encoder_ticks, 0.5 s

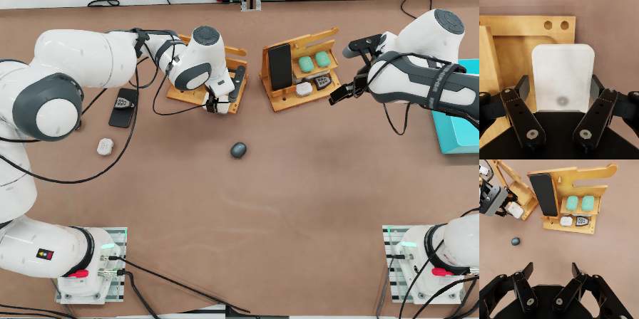R joints 3 -13 25 -145 31 142 -19, 416 -258 217, 8 32 -95, 41 -87 -26, 88. L joints -13 40 -25 -103 25 138 53, 517 129 37, 0 1 -100, -96 28 0, 75. Camera -48 26 1045, 32 2 -95, -1 -100 -3
2078,1903,2336,401,2399,3664,1826,88,1898,2504,1758,877,2333,3615,2647,75

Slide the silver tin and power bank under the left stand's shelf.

2078,1903,2336,401,2399,3664,1826,88,1910,2465,1744,850,2318,3600,2647,76
